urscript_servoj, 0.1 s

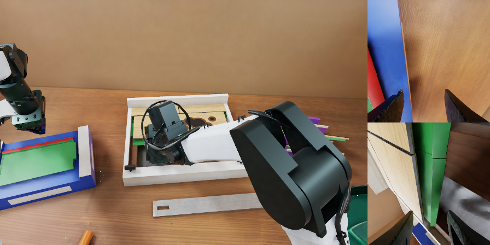R joints 39 129 82 5 1 111, 461 106 46, 61 44 -66, -70 -10 -71, 44. L joints 19 132 115 -59 0 -89, 477 423 83, 22 8 -97, 91 33 24, 46. Camera -19 8 590, 72 0 -69, 3 -100 3
servoj([0.6748, 2.2485, 1.4393, 0.0898, 0.0224, 1.9306]) # right
rq_move(136) # right
servoj([0.3299, 2.3091, 2.0132, -1.0292, 0.0034, -1.5608]) # left
rq_move(129) # left

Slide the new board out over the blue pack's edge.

servoj([0.6742, 2.2482, 1.4235, 0.1006, 0.0262, 1.9299]) # right
rq_move(135) # right
servoj([0.3271, 2.3058, 1.9400, -0.9896, 0.0018, -1.5638]) # left
rq_move(128) # left
